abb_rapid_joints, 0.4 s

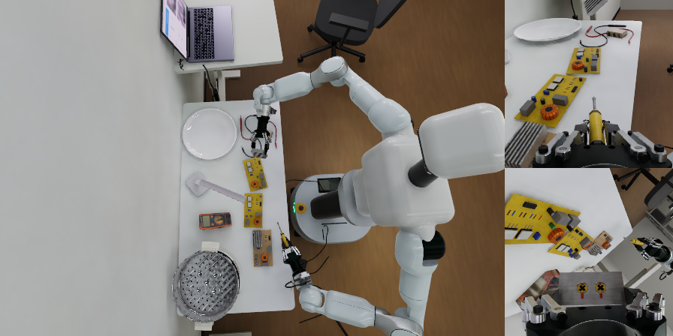R joints -12 31 -45 59 -108 14 73, 486 -249 167, 16 93 -33, -72 34 60, 80. L joints 63 -32 -5 -90 -28 -10 52, 387 190 103, 25 -83 -49, -97 -26 -5, 17. Camera 544 132 1452, -1 -23 -97, -100 6 0
T_ROB_R: MoveAbsJ [-12.4,30.9,-45.3,59.1,-107.6,13.8,73.5], vmax, fine, tool0;
T_ROB_R: g_MoveTo 80.0;
T_ROB_L: MoveAbsJ [62.9,-31.8,-5.2,-90.1,-28.2,-9.9,52.5], vmax, fine, tool0;
T_ROB_L: g_MoveTo 16.9;

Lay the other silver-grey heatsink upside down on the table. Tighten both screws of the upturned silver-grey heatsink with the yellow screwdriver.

T_ROB_R: MoveAbsJ [-21.2,33.5,-44.0,59.7,-86.1,31.2,72.5], vmax, fine, tool0;
T_ROB_R: g_MoveTo 66.3;
T_ROB_L: MoveAbsJ [50.4,-29.6,-1.2,-95.6,-20.7,3.0,61.7], vmax, fine, tool0;
T_ROB_L: g_MoveTo 2.3;
